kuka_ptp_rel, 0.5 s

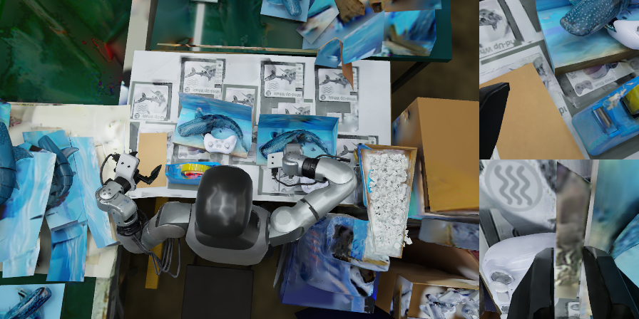R joints -86 -64 92 -31 20 68 55, 205 -199 64, -8 -21 -97, 100 1 -8, 16. L joints 15 39 75 -52 -14 77 -86, 155 274 197, 74 -33 -58, -38 -92 2, 82. Camera 15 -24 1111, 19 2 -98, 11 -99 0

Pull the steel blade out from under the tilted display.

R: PTP_REL {A1 1.16, A2 25.54, A3 -11.68, A4 18.04, A5 64.36, A6 15.91, A7 -64.15}
R: GRIP(12.2)
